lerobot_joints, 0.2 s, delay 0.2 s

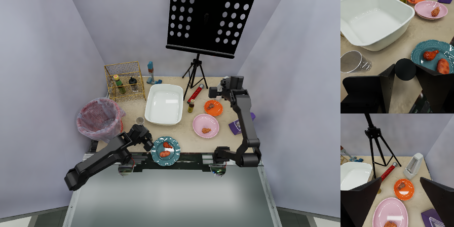R joints 1 71 75 -43 0 0, 360 -300 293, 78 1 -63, 2 -100 0, 86. L joints -48 30 21 -39 -1 0, 136 157 89, 45 -48 -75, -73 -68 0, 36. Camera -166 13 950, 48 0 -88, 0 -100 0
{"right_j1.pos": 0.7, "right_j2.pos": 70.8, "right_j3.pos": 74.8, "right_j4.pos": -42.9, "right_j5.pos": -0.2, "right_j6.pos": 0.0, "right_grip.pos": 100, "left_j1.pos": -47.7, "left_j2.pos": 30.1, "left_j3.pos": 20.7, "left_j4.pos": -39.4, "left_j5.pos": -0.6, "left_j6.pos": -0.3, "left_grip.pos": 41}

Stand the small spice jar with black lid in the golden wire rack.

{"right_j1.pos": 0.7, "right_j2.pos": 70.8, "right_j3.pos": 74.8, "right_j4.pos": -42.9, "right_j5.pos": -0.2, "right_j6.pos": 0.0, "right_grip.pos": 100, "left_j1.pos": -45.5, "left_j2.pos": 31.9, "left_j3.pos": 24.7, "left_j4.pos": -41.8, "left_j5.pos": 0.1, "left_j6.pos": 0.8, "left_grip.pos": 0}
